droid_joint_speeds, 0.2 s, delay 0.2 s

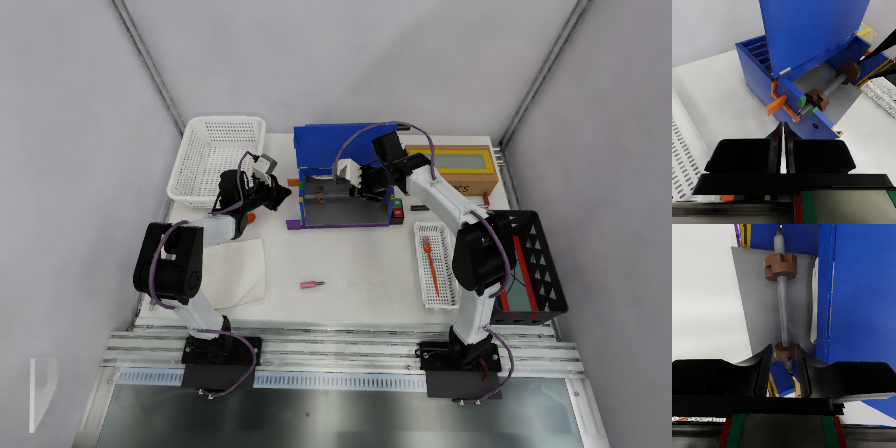R joints 27 109 94 -40 -22 -61, 416 -53 154, 31 58 -76, 93 -2 36, 35. L joints -7 98 46 31 34 2, 433 165 125, 72 -64 -27, -62 -77 18, 0. Camera -171 2 960, 51 2 -86, 3 -100 0

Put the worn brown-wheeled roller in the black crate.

[-0.01, 0.13, 0.13, -0.03, -0.09, -0.08, 0.58, 0.00, 0.00, 0.00, 0.00, 0.00, 0.00, 1.00]
